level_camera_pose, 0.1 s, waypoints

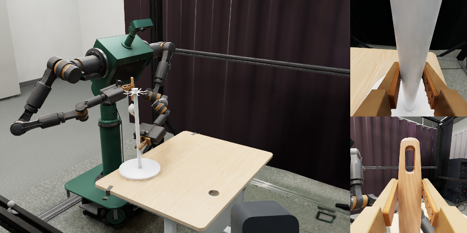R -226 461 1724, 85 -27 46, 47 -2 -88, 22. L -179 724 1547, -46 33 -82, -87 -1 49, 19. Camera 857, 0 34 94, 100 0 0
R444615681585473546547498412022 L455681637454533418413499549019

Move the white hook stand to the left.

R444616681585473545547499412000 L455678636454531417412499548000
